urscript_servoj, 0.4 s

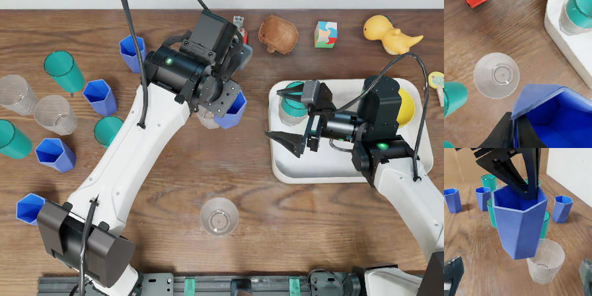R joints 6 82 45 9 -65 -25, 328 -63 245, 28 94 -20, 96 -29 -1, 87. L joints -29 102 103 -66 2 8, 373 51 251, 37 -22 -90, -58 -82 -4, 5. Camera 35 51 906, 32 -1 -95, -1 -100 1
servoj([0.1100, 1.4355, 0.7925, 0.1578, -1.1362, -0.4288]) # right
rq_move(13) # right
servoj([-0.4978, 1.7797, 1.7951, -1.1454, 0.0325, 0.1421]) # left
rq_move(241) # left

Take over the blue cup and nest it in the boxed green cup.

servoj([0.1530, 1.4250, 0.8519, 0.0822, -1.1701, -0.4617]) # right
servoj([-0.5314, 1.7444, 1.7689, -1.1637, 0.0570, 0.1898]) # left
rq_move(255) # left
